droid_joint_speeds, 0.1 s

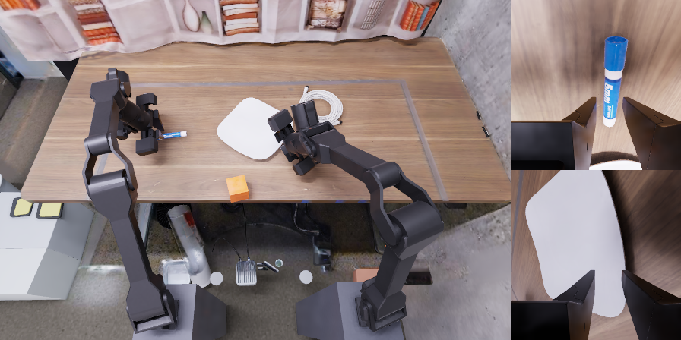R joints 21 111 73 -13 -8 76, 456 -53 64, 54 35 -77, -60 -48 -64, 23. L joints 14 141 128 -68 19 -82, 512 320 47, 22 -28 -93, 97 11 20, 23. Camera -23 29 775, 48 -1 -88, -1 -100 0

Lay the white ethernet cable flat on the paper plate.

[-0.31, 0.40, 0.69, -0.38, 0.39, -0.88, 0.73, 0.00, 0.00, 0.00, 0.00, 0.00, 0.00, 0.73]
